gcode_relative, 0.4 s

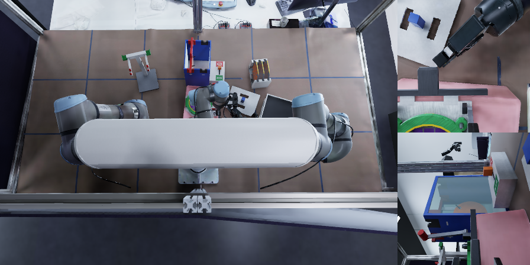R 349 -205 110, 78 63 0, 0 1 -100, 43. L 298 -119 235, 0 0 -100, -100 2 0, 0. Camera -141 -15 1607, 21 1 -98, -1 -100 -1

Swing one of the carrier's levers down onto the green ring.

T1 G91 G1 X0.0 Y0.0 Z0.0 A0.0 B0.0 C0.0 S41.9
T2 G91 G1 X1.2 Y20.6 Z-3.0
